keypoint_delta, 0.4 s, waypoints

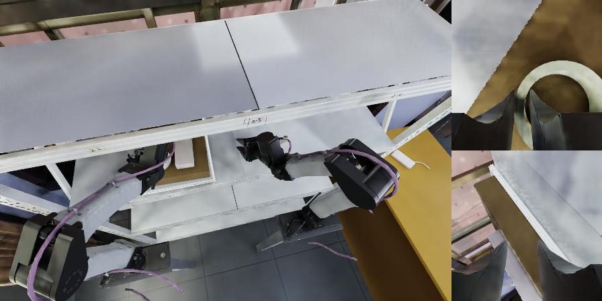R 60 732 437, -39 52 76, 10 84 -53, 33. L -301 708 340, -55 57 61, 74 -1 67, 15. Camera 813, 0 88 48, 100 0 0

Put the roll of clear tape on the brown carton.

R500500500501504497500496502 L500501500524499523475500477
